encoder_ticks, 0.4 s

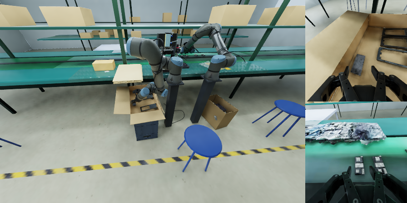R joints -82 -143 -78 -6 83 8, 902 -267 785, 70 -5 -71, -7 -100 0, 62. L joints 45 -152 -137 11 51 113, -7 652 518, 55 35 -76, 44 -89 -10, 74. Camera -926 608 1254, 77 -13 -63, -17 -99 0
1110,426,1156,1978,2994,2138,62,2555,320,492,2171,2633,3328,74

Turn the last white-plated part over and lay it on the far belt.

1110,426,1156,1978,2994,2138,62,2563,299,493,2198,2609,3271,74
